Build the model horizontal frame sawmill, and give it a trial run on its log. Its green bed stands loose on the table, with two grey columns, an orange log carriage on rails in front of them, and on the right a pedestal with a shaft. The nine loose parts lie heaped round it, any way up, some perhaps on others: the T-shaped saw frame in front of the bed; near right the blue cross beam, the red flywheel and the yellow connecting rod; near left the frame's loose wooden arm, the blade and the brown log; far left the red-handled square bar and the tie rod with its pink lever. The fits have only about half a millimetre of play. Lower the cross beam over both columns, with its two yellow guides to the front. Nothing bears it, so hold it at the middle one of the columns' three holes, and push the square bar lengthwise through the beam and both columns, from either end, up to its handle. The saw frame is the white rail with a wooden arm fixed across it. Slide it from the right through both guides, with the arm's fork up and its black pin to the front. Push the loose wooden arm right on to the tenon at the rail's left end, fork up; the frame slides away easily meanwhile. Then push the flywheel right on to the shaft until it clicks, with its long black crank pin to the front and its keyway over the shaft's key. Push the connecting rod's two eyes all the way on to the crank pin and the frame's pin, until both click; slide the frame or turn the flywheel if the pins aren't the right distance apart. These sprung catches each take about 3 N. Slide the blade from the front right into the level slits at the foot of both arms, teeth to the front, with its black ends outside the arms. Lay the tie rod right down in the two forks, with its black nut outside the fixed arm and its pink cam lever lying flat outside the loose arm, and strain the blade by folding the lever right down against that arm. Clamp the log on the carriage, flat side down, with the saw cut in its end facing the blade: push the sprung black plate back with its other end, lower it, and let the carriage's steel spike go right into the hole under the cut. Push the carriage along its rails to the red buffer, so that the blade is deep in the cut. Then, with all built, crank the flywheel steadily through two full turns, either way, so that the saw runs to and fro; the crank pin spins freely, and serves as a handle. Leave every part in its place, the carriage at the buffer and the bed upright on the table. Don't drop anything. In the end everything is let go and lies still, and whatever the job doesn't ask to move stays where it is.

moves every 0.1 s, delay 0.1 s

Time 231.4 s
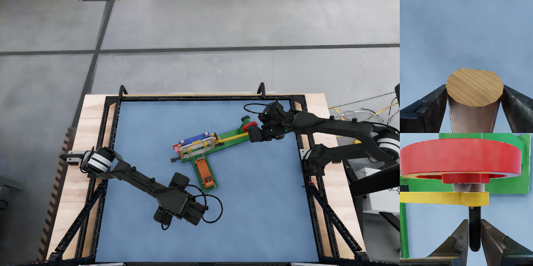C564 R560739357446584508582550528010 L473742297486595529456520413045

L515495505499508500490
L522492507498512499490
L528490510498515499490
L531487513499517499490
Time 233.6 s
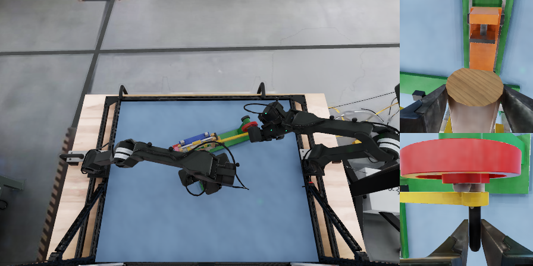C564 R560739357446584508582550528010 L508727320509595531407519469045

L500512499
L500513500
L500513500
L501513499
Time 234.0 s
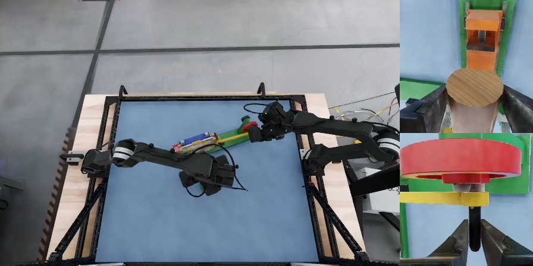C564 R560739357446584508582550528010 L508732320509595531407519469045

L501514499
L500509500
L500508499
L500509499
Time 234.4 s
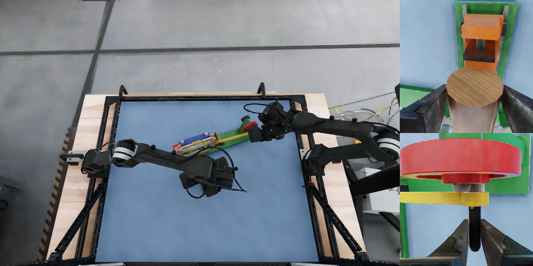C564 R560739357446584508582550528010 L508736320509595531407519469045

L501507500
L501506498
L501506497
L501506494
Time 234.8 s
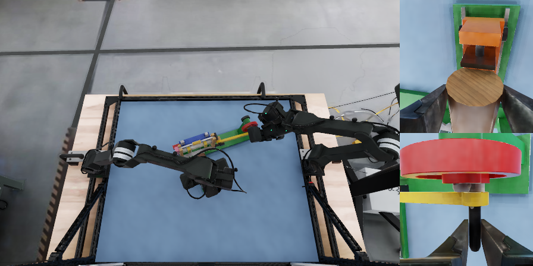C564 R560739357446584508582550528010 L509739319510594531407520469045

L502503493
L502501495
L502501496
L502502495
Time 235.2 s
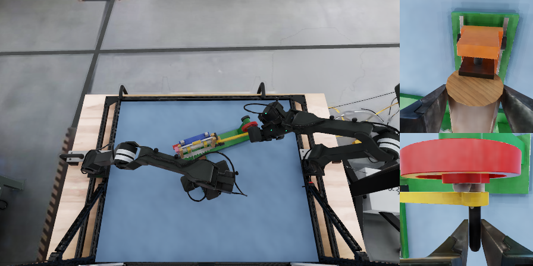C564 R560739357446584508582550528010 L509740318509594532407519469045

L501501495
L501502495
L502503495
L501503496
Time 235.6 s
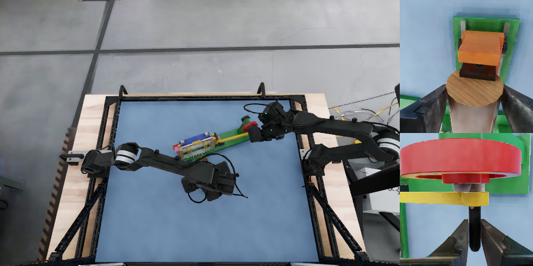C564 R560739357446584508582550528010 L510741316509594532407520469045

L500504497
L500504498
L501503497
L500504497
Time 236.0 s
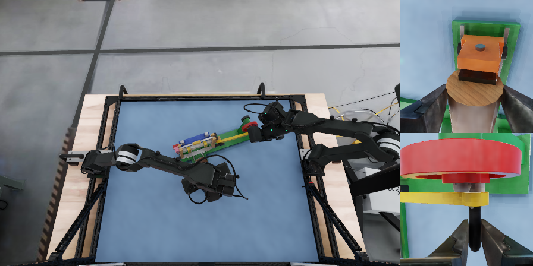C564 R560739357446584508582550528010 L510742316509594532407520469045

L500503498
L500504498
L500504499
L500503499
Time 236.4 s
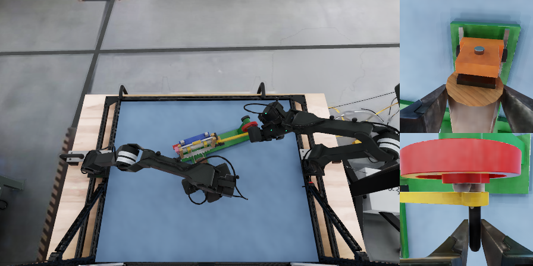C564 R560739357446584508582550528010 L510743316509594532407520469045

L500503498
L500503498
L500503498
L500504498
